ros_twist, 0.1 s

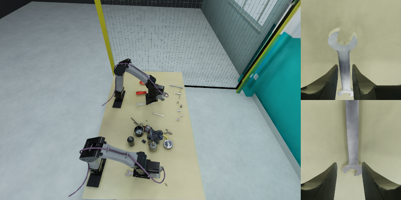R 272 -310 45, 2 3 -100, -3 -100 -3, 31. L 276 252 49, 2 -3 -100, 14 -99 3, 18. Camera 371 -534 1057, -6 63 -77, 100 10 1

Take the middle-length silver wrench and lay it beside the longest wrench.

right_twist: {linear: {x: 0.127, y: 0.145, z: 0.131}, angular: {x: 0.76, y: -0.71, z: -0.06}}
right_gripper: {position: 0.052}
left_twist: {linear: {x: 0.127, y: -0.140, z: 0.141}, angular: {x: -0.77, y: -0.66, z: -0.01}}
left_gripper: {position: 0.000}
